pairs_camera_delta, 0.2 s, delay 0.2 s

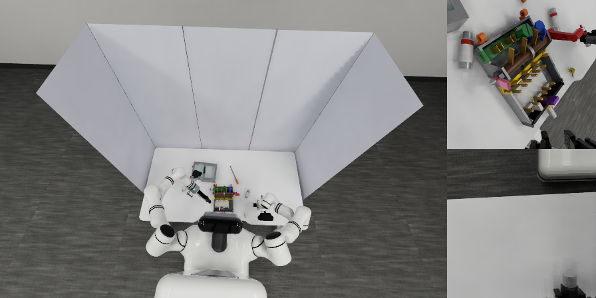R 252 410 1460, 1 33 94, -100 -3 1, 20. L -105 352 1370, 53 66 54, 64 11 -76, 26. Camera 1504, 1 -50 -87

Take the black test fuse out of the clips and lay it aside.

R: position x=-5 y=+10 z=+7 rotation rx=-0.7 ry=-0.5 rz=+0.3 grip=-12 | L: position x=+0 y=+0 z=+0 rotation rx=-0.1 ry=+0.0 rz=+0.0 grip=-1
